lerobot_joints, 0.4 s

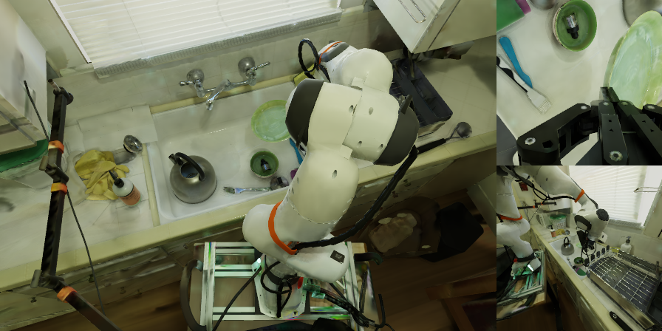R joints -27 13 5 -127 36 123 -45, 498 -85 120, 4 54 -84, 4 84 54, 3. Camera -174 107 1075, 45 0 -89, 0 -100 0
{"j1.pos": -27.3, "j2.pos": 12.6, "j3.pos": 5.1, "j4.pos": -127.0, "j5.pos": 36.2, "j6.pos": 123.4, "j7.pos": -44.7, "grip.pos": 3}

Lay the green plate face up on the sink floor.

{"j1.pos": -24.5, "j2.pos": 15.1, "j3.pos": 8.1, "j4.pos": -129.0, "j5.pos": 40.4, "j6.pos": 128.7, "j7.pos": -46.6, "grip.pos": 0}
